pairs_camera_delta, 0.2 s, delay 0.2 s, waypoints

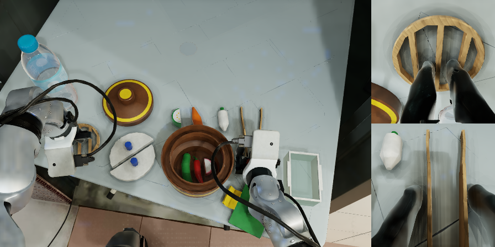R 145 47 720, 4 -54 84, 100 6 -2, 43. L -237 36 722, -1 29 96, -99 11 -4, 11. Camera 681, 0 -44 -90

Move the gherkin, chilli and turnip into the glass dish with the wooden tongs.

R: position x=+0 y=-1 z=+5 rotation rx=+0.2 ry=+0.2 rz=+0.0 grip=-18 | L: position x=-1 y=+0 z=+0 rotation rx=+0.2 ry=+0.0 rz=+0.7 grip=-1
